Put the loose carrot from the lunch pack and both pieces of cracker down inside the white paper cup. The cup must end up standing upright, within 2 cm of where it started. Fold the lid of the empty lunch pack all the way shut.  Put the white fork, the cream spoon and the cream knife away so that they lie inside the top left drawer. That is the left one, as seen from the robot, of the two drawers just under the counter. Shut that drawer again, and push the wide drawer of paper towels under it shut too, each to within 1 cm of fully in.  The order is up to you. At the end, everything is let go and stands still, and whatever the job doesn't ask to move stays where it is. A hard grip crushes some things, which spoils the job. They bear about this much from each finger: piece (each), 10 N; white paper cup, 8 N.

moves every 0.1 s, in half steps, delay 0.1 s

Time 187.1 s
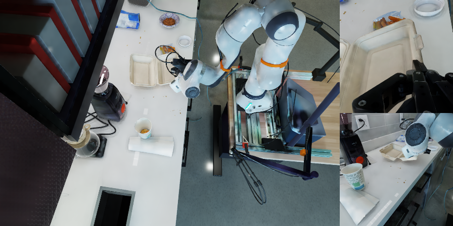C563 R508765464488551585599511508002e592641422

R469412505509496445498
R466414503510496443498
R461418503510498443498
R457426503510498443498
R451434501509498441498
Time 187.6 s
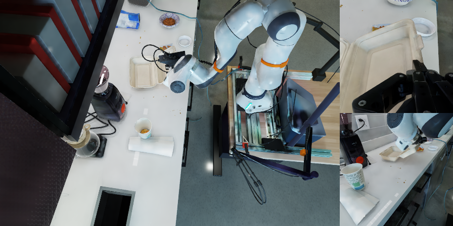C563 R503753463501550587598481510002e591641422

R446438501509500441498
R442442501509500441498
R437446500509502441498
R433450500509502441498
R431454499509502441498
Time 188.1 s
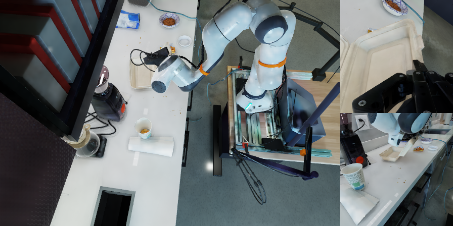C563 R494743463518542589583445510002e579647421

R428460500508502442498
R427464499508504442498
R428468500508504447498
R430470501508502451498
R435470504508502458498
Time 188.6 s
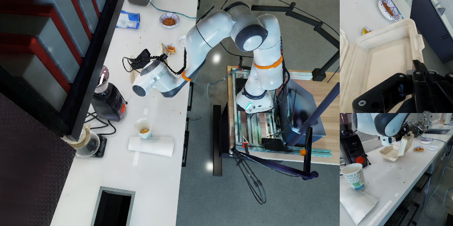C563 R485740461531532590559420509002e564656420

R439468506511500462498
R445468507508500475514
R448470506506500485508
R452470507503500502518
R456466509503500515509
